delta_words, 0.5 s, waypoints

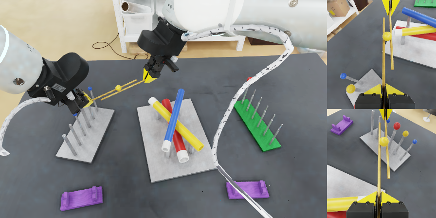R -48 442 504, -46 87 -16, -56 -15 82, 3. L -206 440 410, 31 87 39, 57 16 -81, 4. Camera 592, -1 75 66, 100 1 0

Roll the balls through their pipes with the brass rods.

R right 38 down 12 away 27 tipnear 1 cw 1 close 3 L right 39 down 10 away 26 cw 1 close 4
